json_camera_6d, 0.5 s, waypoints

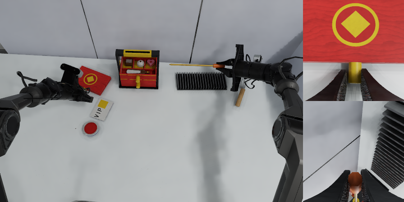R 256 -131 920, -62 -22 75, -3 96 26, 14. L -271 -34 959, 22 -1 98, 91 35 -20, 16. Camera 827, 0 -50 -87
{"right": {"position": [0.256, -0.131, 0.920], "rotation": [0.781, -0.143, 0.608, -0.029, 0.964, 0.265], "gripper": 0.014}, "left": {"position": [-0.271, -0.034, 0.959], "rotation": [0.340, -0.936, -0.090, 0.915, 0.351, -0.199], "gripper": 0.016}}

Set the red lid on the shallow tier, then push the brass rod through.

{"right": {"position": [0.256, -0.131, 0.920], "rotation": [0.781, -0.141, 0.608, -0.031, 0.964, 0.264], "gripper": 0.000}, "left": {"position": [-0.267, -0.037, 0.957], "rotation": [0.348, -0.932, -0.097, 0.910, 0.361, -0.204], "gripper": 0.000}}
